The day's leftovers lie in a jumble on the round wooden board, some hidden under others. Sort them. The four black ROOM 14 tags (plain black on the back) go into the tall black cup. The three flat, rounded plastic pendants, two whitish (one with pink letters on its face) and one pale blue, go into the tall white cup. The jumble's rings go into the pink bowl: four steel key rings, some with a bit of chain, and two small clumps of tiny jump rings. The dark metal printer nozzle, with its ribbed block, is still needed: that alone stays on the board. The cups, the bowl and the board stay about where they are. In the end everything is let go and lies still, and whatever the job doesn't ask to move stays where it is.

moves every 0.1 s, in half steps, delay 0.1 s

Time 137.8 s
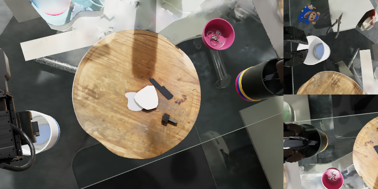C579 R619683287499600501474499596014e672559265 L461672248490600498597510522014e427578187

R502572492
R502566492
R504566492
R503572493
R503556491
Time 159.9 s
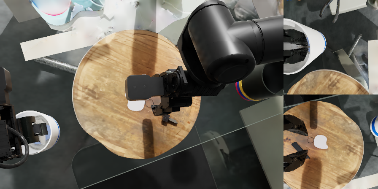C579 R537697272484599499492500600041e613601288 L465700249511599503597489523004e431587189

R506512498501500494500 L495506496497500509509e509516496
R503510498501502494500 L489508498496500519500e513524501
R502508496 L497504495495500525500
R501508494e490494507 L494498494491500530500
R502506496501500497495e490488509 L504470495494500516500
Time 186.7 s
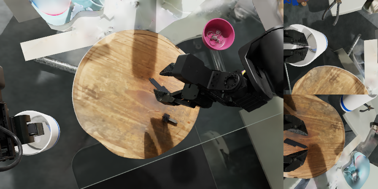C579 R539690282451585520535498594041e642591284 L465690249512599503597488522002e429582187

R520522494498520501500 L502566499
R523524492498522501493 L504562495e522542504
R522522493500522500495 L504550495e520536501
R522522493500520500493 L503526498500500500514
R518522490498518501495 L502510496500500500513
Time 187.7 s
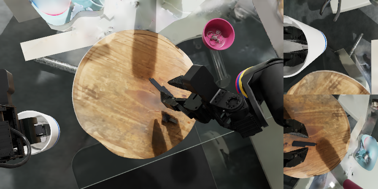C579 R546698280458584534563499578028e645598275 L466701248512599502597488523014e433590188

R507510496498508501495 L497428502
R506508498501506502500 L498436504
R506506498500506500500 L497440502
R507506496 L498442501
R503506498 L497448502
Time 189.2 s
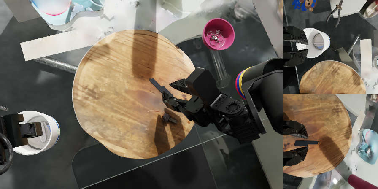C579 R548700279460584538568500573024e646600272 L465673248512599502597488523014e427574184

L497494499
L497498499
hold
hold
R496512505
R490522509500502500500
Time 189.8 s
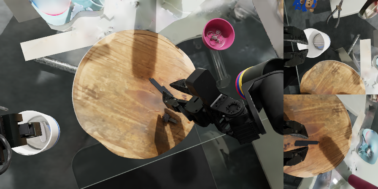C579 R548700279460584538569500573024e645601272 L465672248512599503597488523014e426573183

R485530513
R480534516502502503500
R484532516
R485528510
R490522507
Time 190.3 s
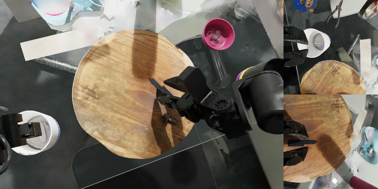C579 R545708282460583539569500572024e641605271 L465672248512599503597488523014e426573183

R493520504
R498516501
R499510498
R499506498
R499504498
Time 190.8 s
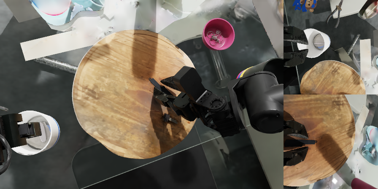C579 R544712283460583539570500572024e639606271 L465672248512599503597488523014e426573183

R499502498500500500483
R499502498500500500483
R502502499500500500488
R504504499499500498495
R504504499499500498495
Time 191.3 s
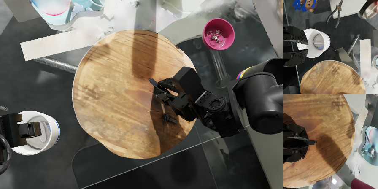C579 R544712283459582539570500572013e639607271 L465672248512599503597488523014e426573183

R504502499499500498495
R504494499
R503484501
R502462499
R497444499
R502444496498490497490
R506450494494482492490
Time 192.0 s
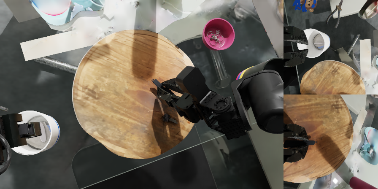C579 R546706281461584537568500573013e641603273 L465672248512599503597488523014e426573183

R509448496493478490490
R510446491492474488490
R513444491494474487490
R512444492494474487490
R510448493492476488490
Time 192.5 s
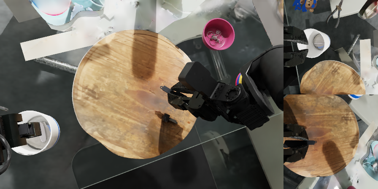C579 R551695276466591521551499586013e644594280 L465672248512599503597488523014e426573183

R505448497494478492490
R498466504498488497490
R493484507
R495494503
R496496501
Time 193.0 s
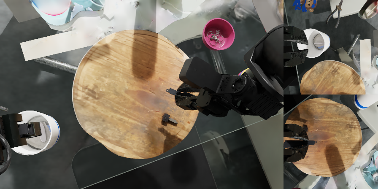C579 R553688274469594513540500591013e644589285 L465672248512599503597488523014e426573183

R496496501
R496496501
R496496501
R497498502
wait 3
R525490505501498497490
R550480510498498494490
R568476515496498491490
R568472519498498489490
R569472521498500489490
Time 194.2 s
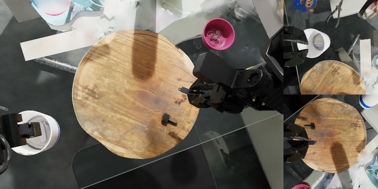C579 R562684276473596511539500592013e649583284 L465672248512599503597488523014e426573183

R546480515498500494490
R548482514498500494490
R558476511497498492490
R570472518498498489490
R549480515500500493490
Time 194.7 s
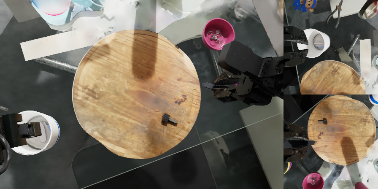C579 R576678278480598508537501593013e657574281 L465672248512599503597488523014e426573183

R549482515500500493490
R560480510497498492490
R570476518497498492490
R549482515498500494490
R552484516500500493490
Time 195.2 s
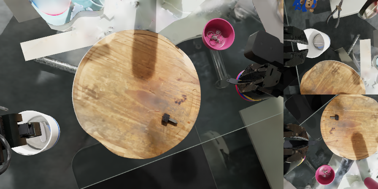C579 R590673281486599505536501593013e664565276 L465672248512599503597488523014e426573183

R562484513499498491490
R576484519499500488490
R549488512500500493490
R549490512498500494490
R563490511496498491490
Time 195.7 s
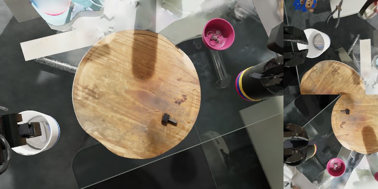C579 R604670284492600503535500594013e669559271 L465672248512599503597488523014e426573183

R576488519497500488490
R549490512500500493490
R537522511501500494490
R537550504497500495490
R531546496495500496490
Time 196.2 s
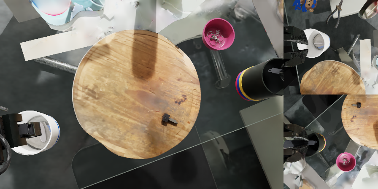C579 R616671288498600502533499594013e672557267 L465672248512599503597488523014e426573183

R514552493
R503566493
R503566491
R505566489
R504572495
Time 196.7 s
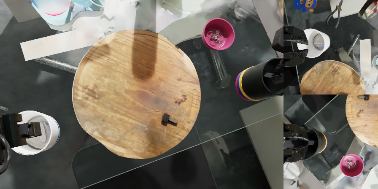C579 R619685288499600501533500594013e669562270 L465672248512599503597488523014e426573183

R504566492
R503566491
R503572493
R506554491
R504542492
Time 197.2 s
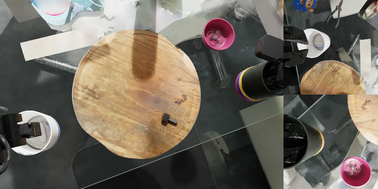C579 R619701288499600501533500594013e665570274 L465672248512599503597488523014e426573183

R502544496
R503530493499500498514
R503512491499500498509
R502504496500500500507
R502502496
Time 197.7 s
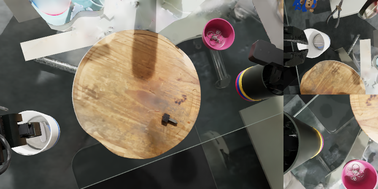C579 R619708288500600500533500594020e662574276 L465672248512599503597488523014e426573183

R505502497
R505502497
R503502498
R502474499
R502446499
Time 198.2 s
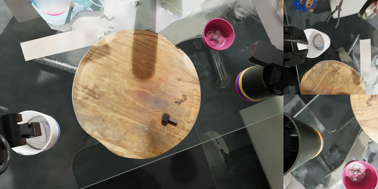C579 R619707287500600500533500594021e663573275 L465672248512599503597488523014e426573183

R497418507
R497404509
R495398511
R497398509
R490398509
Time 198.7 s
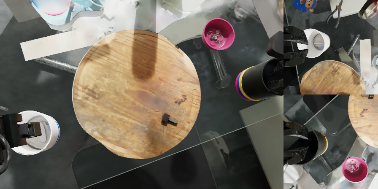C579 R619687286500600499533501594021e669563270 L465672248512599503597488523014e426573183

R484398508
R482414512
R482428512
R490460509
R493486512
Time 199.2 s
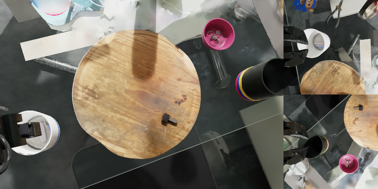C579 R617667285500600499534501594021e672555266 L465672248512599503597488523014e426573183

R499498503
hold
hold
hold
hold
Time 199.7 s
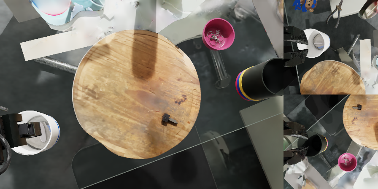C579 R616665286500600500534500594021e672555266 L465672248512599503597488523014e426573183

hold
hold
hold
hold
hold
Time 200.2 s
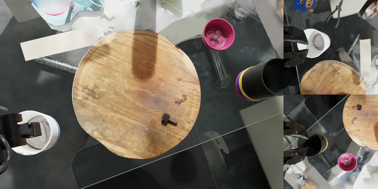C579 R616665287500600500533500594021e672555266 L465672248512599503597488523014e426573183

hold
hold
hold
hold
hold
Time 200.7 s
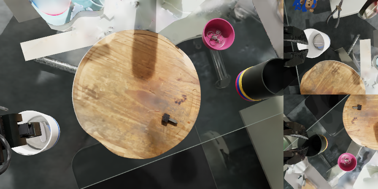C579 R616665287500600500533500594021e672555266 L465672248512599503597488523014e426573183

done
